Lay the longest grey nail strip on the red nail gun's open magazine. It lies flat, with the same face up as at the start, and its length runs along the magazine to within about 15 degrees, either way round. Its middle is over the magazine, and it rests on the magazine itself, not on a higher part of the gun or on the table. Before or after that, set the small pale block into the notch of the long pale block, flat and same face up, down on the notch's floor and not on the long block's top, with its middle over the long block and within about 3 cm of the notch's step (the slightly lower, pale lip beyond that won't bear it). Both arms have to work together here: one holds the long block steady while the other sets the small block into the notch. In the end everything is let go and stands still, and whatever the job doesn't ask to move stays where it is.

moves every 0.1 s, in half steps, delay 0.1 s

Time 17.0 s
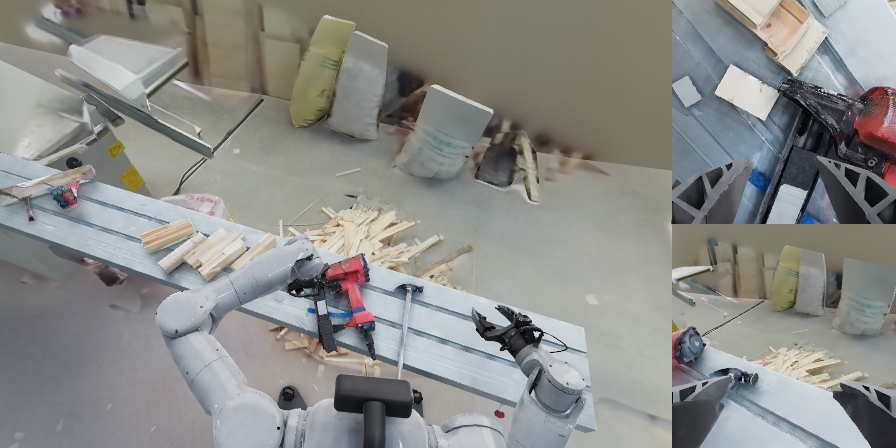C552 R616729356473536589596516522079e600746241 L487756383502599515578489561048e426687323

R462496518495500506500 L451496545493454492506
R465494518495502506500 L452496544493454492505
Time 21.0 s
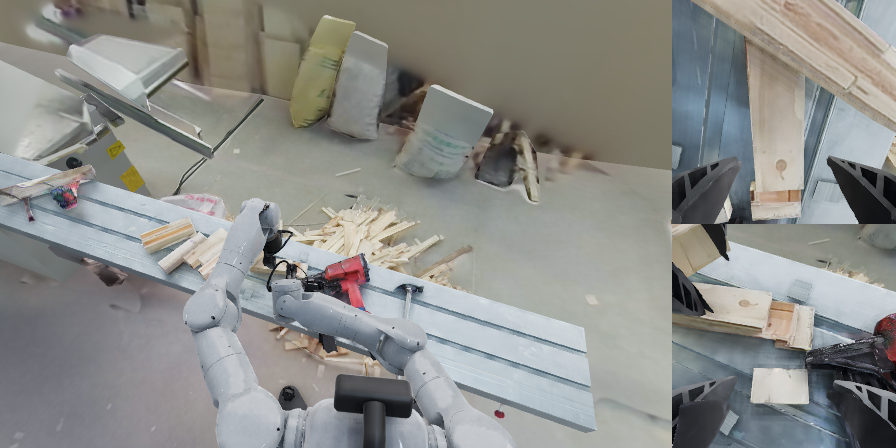C552 R476757386498578562600498505070e551714321 L459759409508600505509495599064e437695330

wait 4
R498512506 L498514499
R497526510 L497528497497498500500
R494538511503498500495 L497538497494498501500
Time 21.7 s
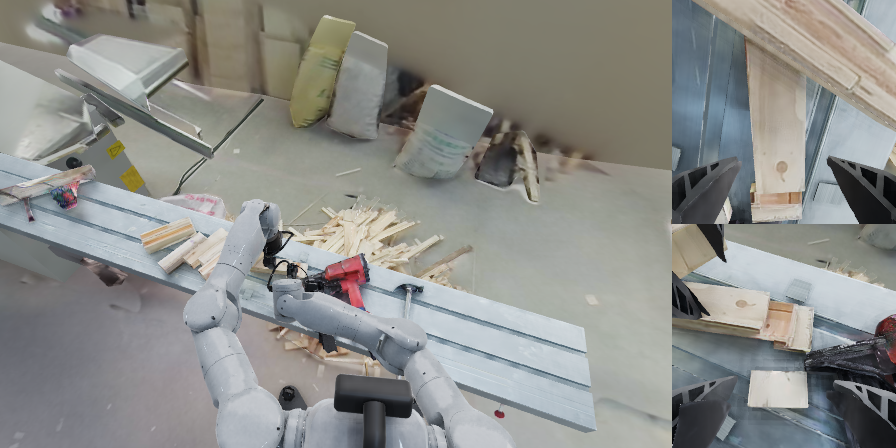C552 R477759387498578563600498505070e551715321 L459761409508600504509495599064e438696330

R491546511503498500495 L497540500494498501500
R495544506e491498498 L497536500494496501494
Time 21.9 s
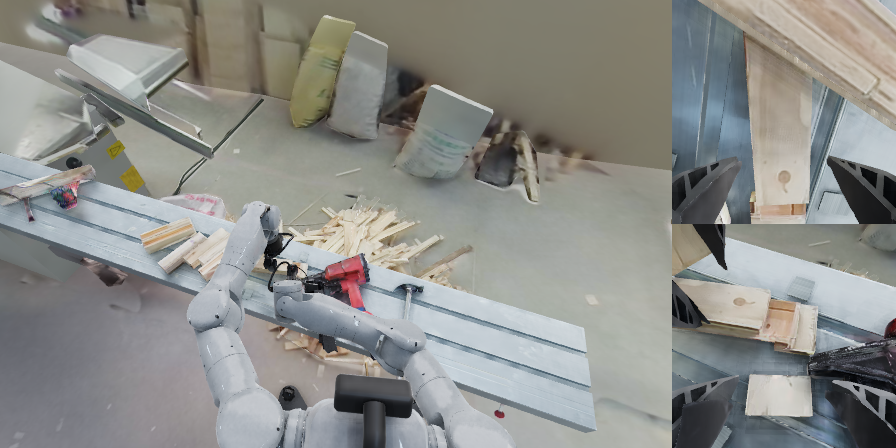C552 R476764389497577564600499506066e551715320 L459765409508600502509497600064e440697331

R497536503e494496501 L496530499496496502494
R497526503 L497518500e512516502
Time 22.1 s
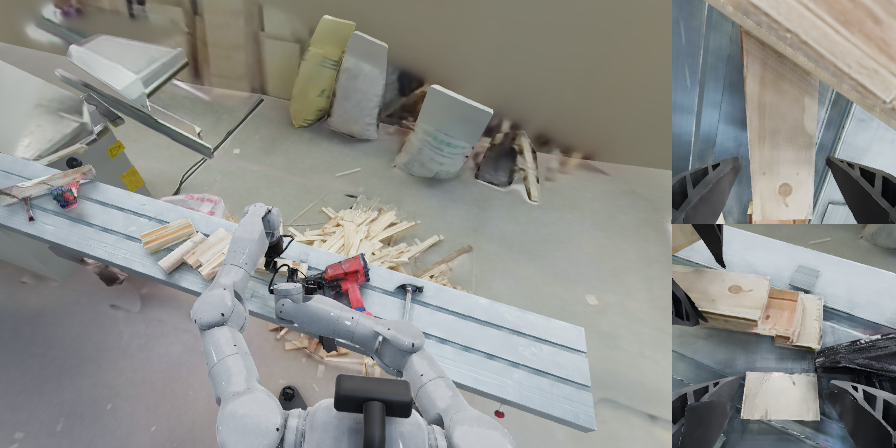C552 R476768389498577563600498506066e550715320 L459768409507600500507499600059e441698331

R496524502 L497508500e507514501
R496514499500500500474 L503500500500500497475
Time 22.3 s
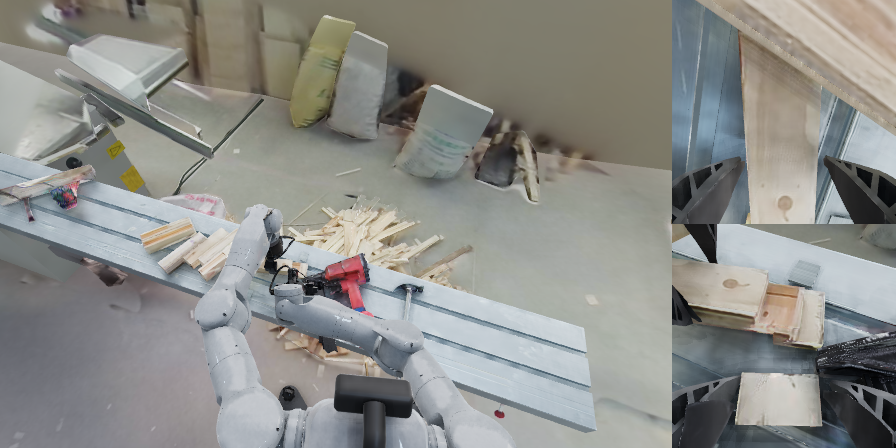C552 R476770390498577564600498506066e550715320 L459769409506600500507499600059e442699331

R497506497500500500474 L499500502500500497475
R500500497500500500485 L497500500500500500487
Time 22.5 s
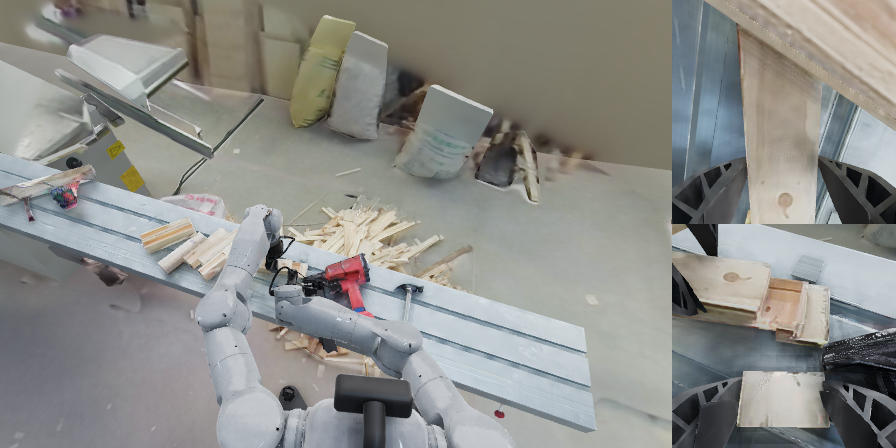C552 R475771390498577564600498506055e550715320 L459769409507600500508499600046e442700331

R500500497498500499485 L499500502500498500489
R500500497500500500485 L499500502500498500489
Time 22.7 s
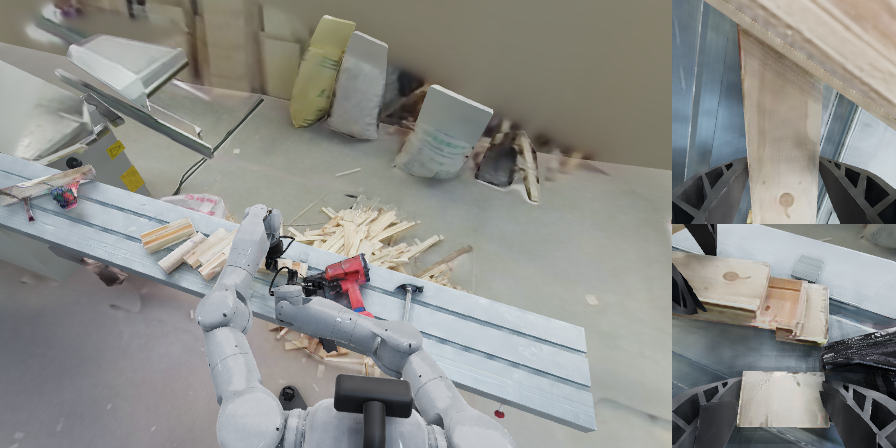C552 R475771390498577564600498506055e550715320 L459769409507600500508500600046e443700331

L497500500500500500489
hold
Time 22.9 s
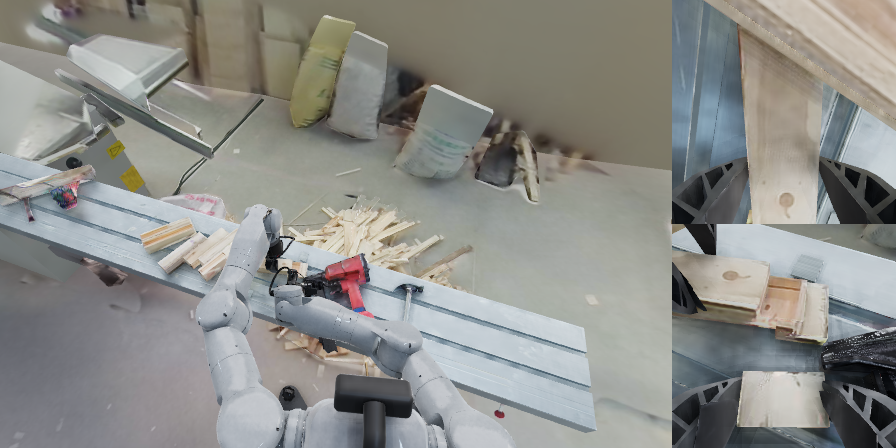C552 R475771390498577564600498506055e550715320 L459769409507600500507500600046e443700331

hold
hold
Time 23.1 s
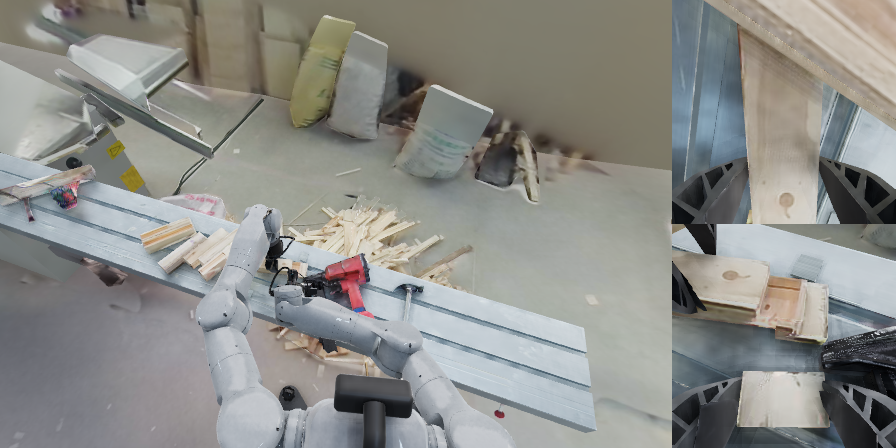C552 R475771390498577564600498506055e550715320 L459769409507600500508500600046e443700331

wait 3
R498488499
R498474496
R500452497500492500490
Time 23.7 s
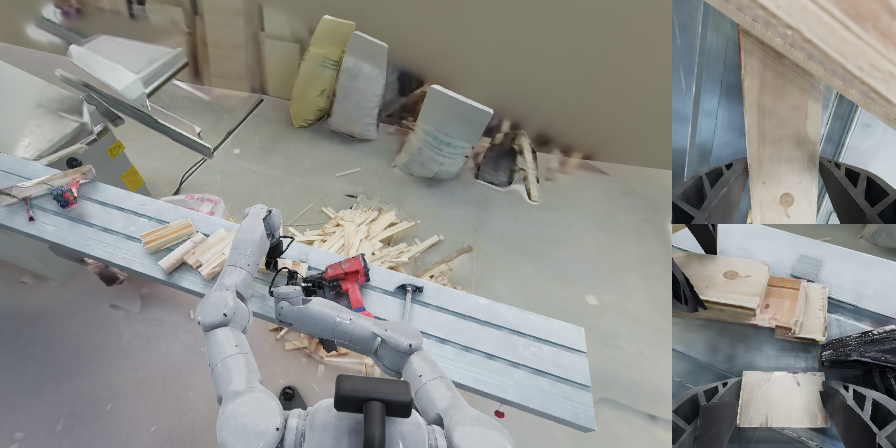C552 R475769389498577564600498506055e550715320 L459769409507600500508500600046e443700331

R501440498500486500490
R504440511502478501490
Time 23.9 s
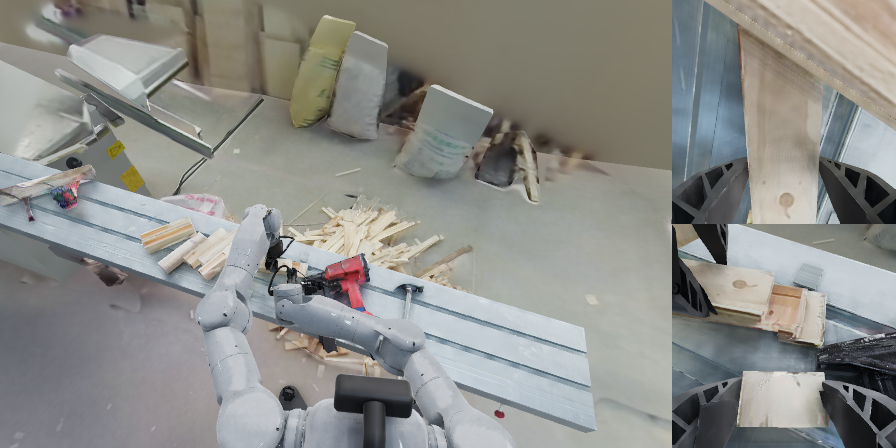C552 R476764388495578563599497511055e553714322 L459769409507600500508500600046e443700331

R503448518503470503490
R507466523504466501490
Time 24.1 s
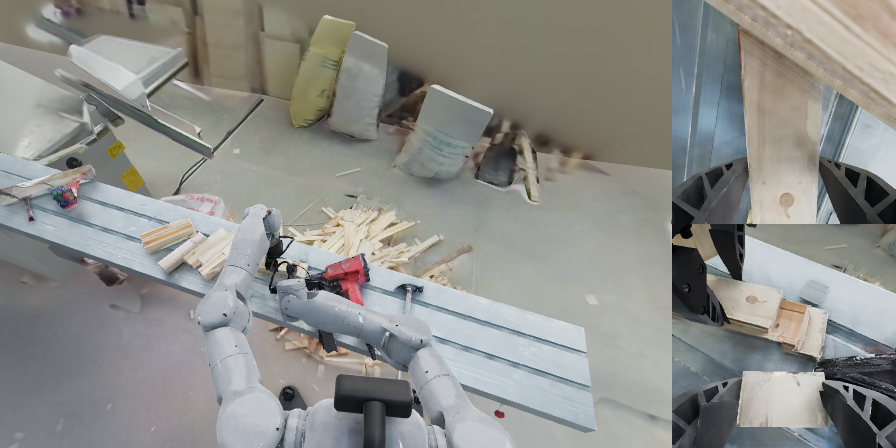C552 R476759390487577562598498522055e557712324 L459769409507600500508500600046e443700331

R504480524503462500490
R507488526503460500490
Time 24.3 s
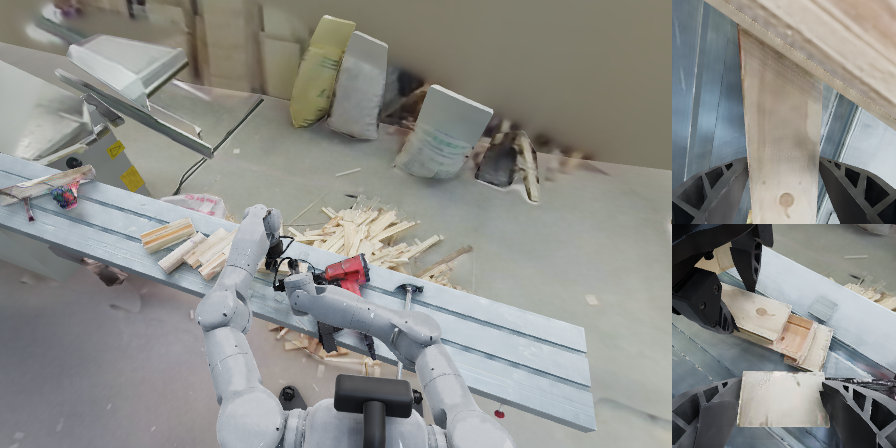C552 R475757391478577560593498536055e563710326 L459769409507600500508500600046e443700331

R509490530504460501490
R511494532504460498490
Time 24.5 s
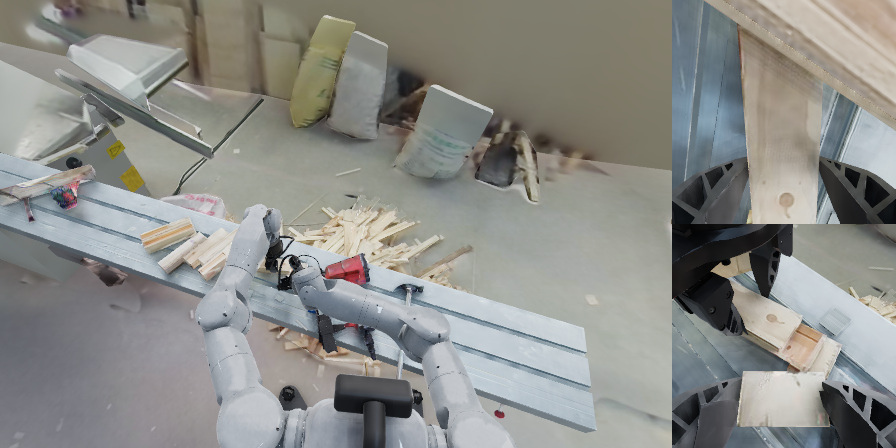C552 R475756394468576557586499551055e568708327 L459769409507600500508500600046e443700331

R511496532504462498490
R512496533504464498490
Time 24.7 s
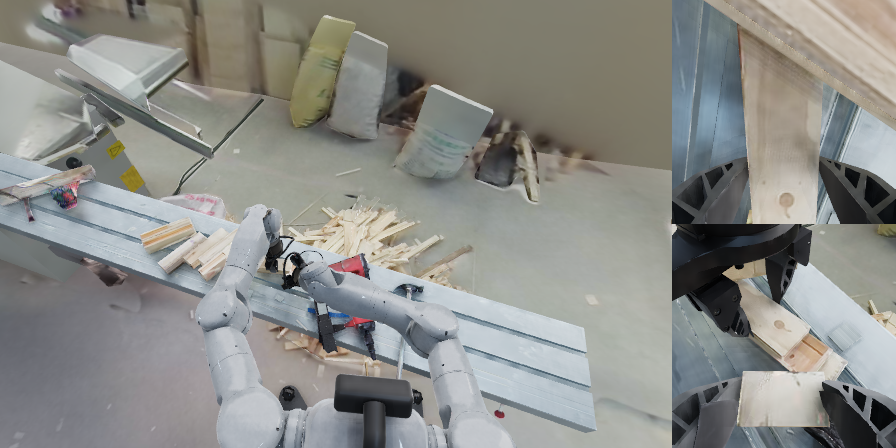C552 R475756396459575552577498564055e571704329 L459769409507600500508500600046e443700331

R512498530503466497490
R512500530504468498490
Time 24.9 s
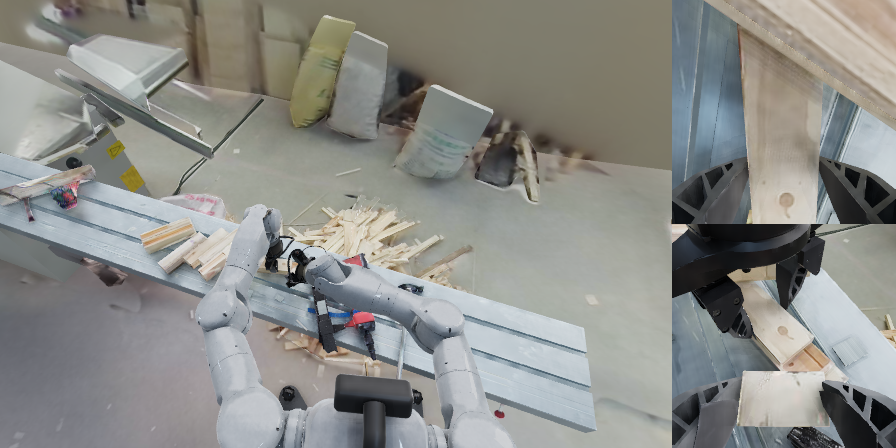C552 R475756398452575546568498574055e573700330 L459769409507600500508500600046e443700331

R511502532504468498490
R511506534503470497490
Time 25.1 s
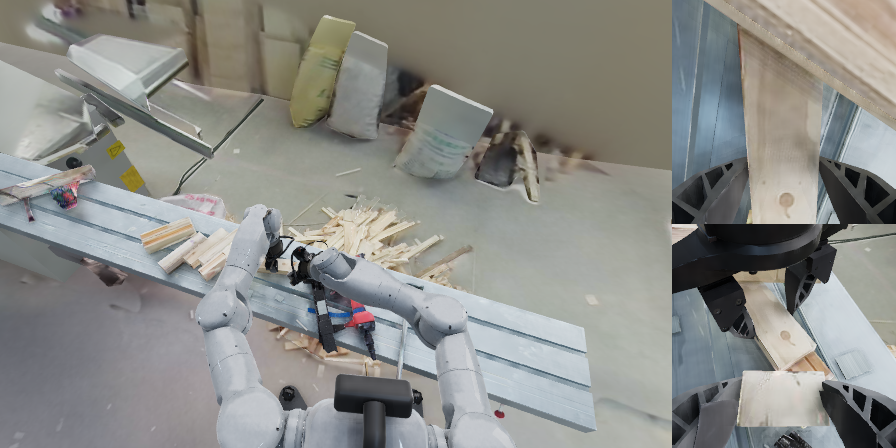C552 R476757400446574540557498582055e573697331 L459769409507600500508500600046e443700331

R510504536505470497490
R504508534504468498490
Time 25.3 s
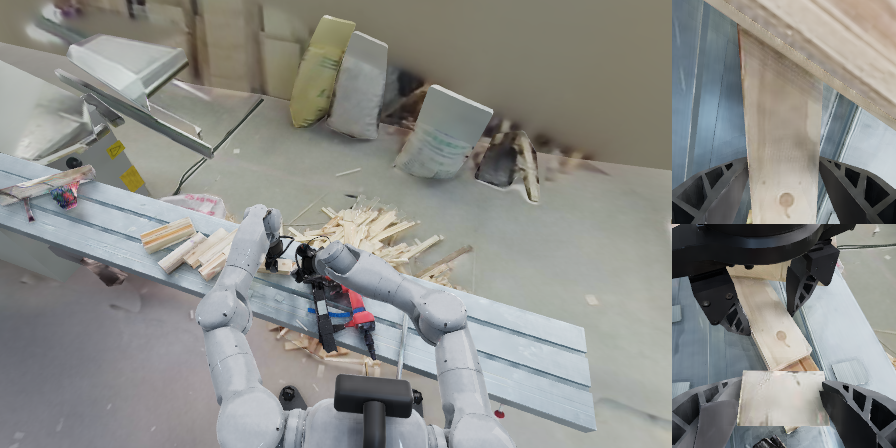C552 R476757403442574534547496588055e571694331 L459769409507600500508500600046e443700331

R504514534504468498490
R505512529504476498490
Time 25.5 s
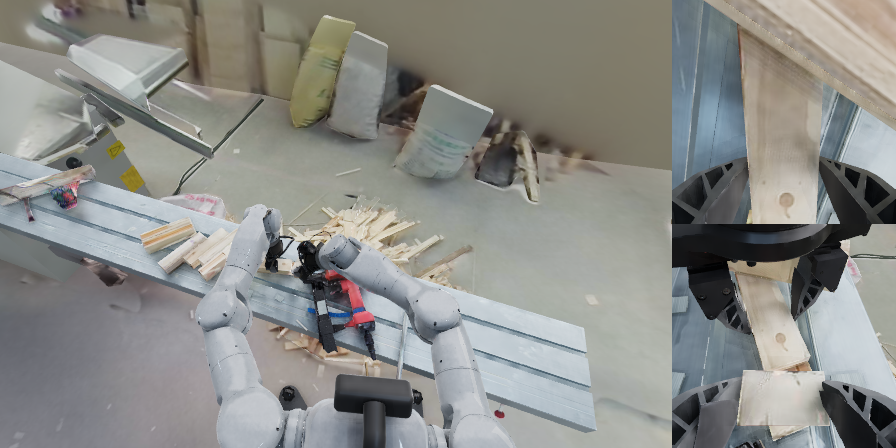C552 R476759406438574527535496594055e566692331 L459769409507600500508500600046e443700331

R504510524503482497490
R500506513501490498490
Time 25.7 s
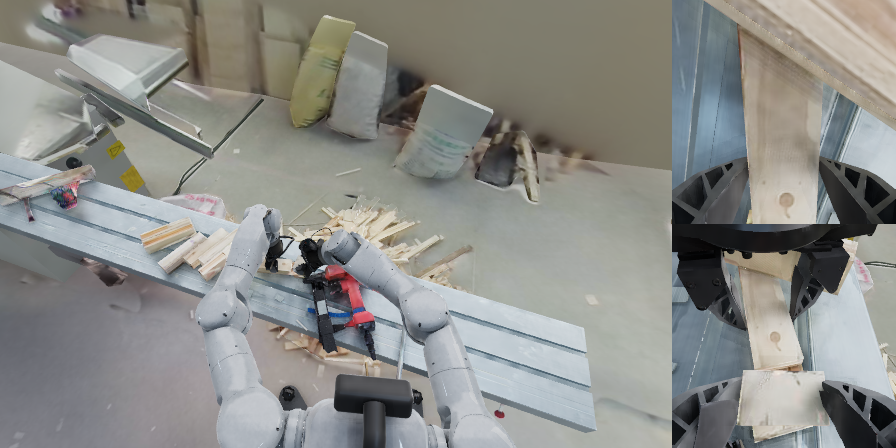C552 R477759408437574522528495596055e560693330 L459769409507600500508500600046e443700331

R499502507
hold
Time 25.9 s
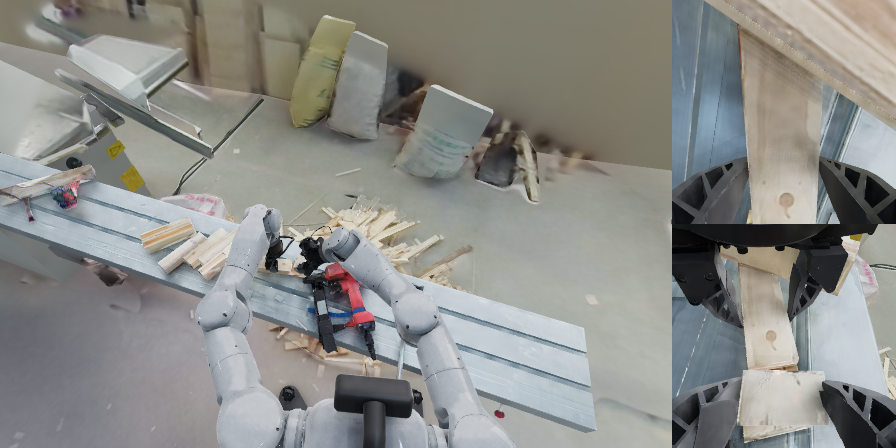C552 R477760409437574522527494596055e557693330 L459769409507600500508500600046e443700331

hold
hold
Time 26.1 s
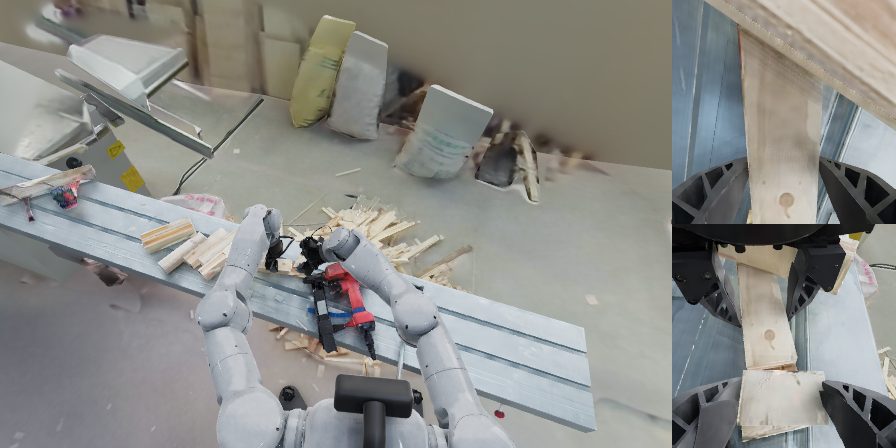C552 R477760409437574522528494596055e557693330 L459769409507600500508500600046e443700331

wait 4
R495510496
R491520495500498500490
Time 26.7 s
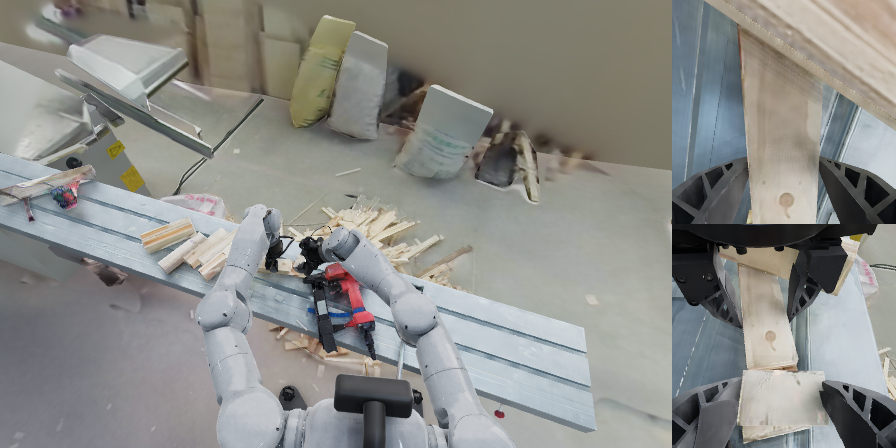C552 R476760409437574522527494596055e556694329 L459769409507600500508500600046e443700331

R491528495
R493530499
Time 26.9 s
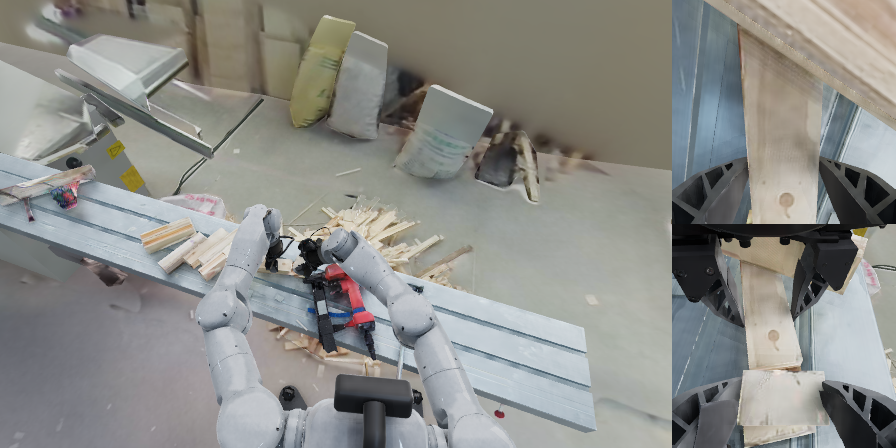C552 R475763408436574522526494596055e554695328 L459769409507600500508500600046e443700331

R493524499
R493516499
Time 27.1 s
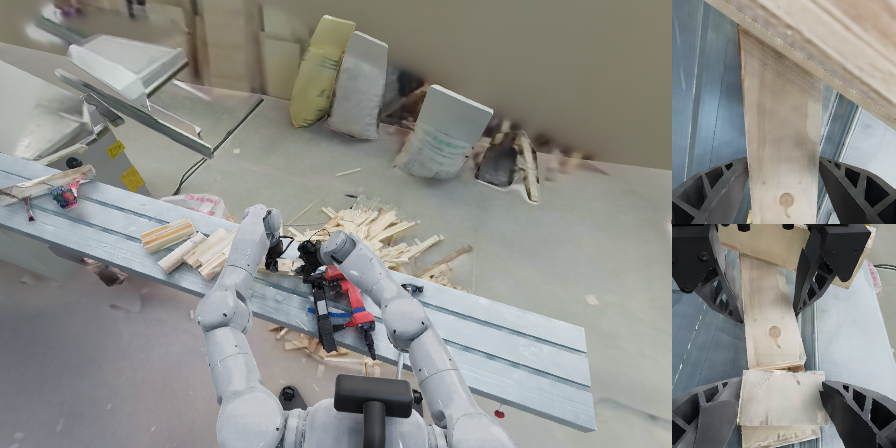C552 R474765408436574522526494596055e550697327 L459769409507600500508500600046e443700331

R496508499
hold
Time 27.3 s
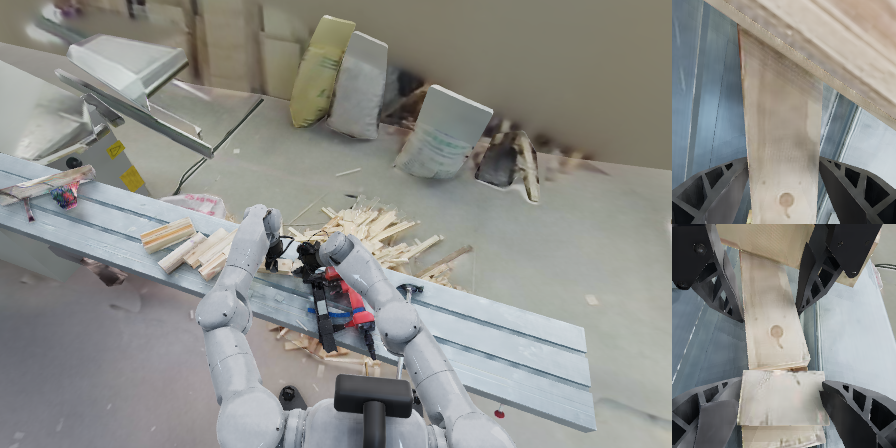C552 R474766408436574522526494596055e547698326 L459769409507600500508500600046e443700331

hold
hold
